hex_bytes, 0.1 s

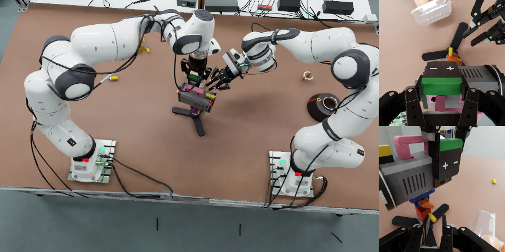R 116 1106 643, -81 45 -39, -43 0 90, 26. L 35 1005 625, -6 99 -12, 92 1 -39, 59. Camera 1276, 1 93 36, 100 -1 0

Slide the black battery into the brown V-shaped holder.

800800800800800800B497E3804807800800800C96
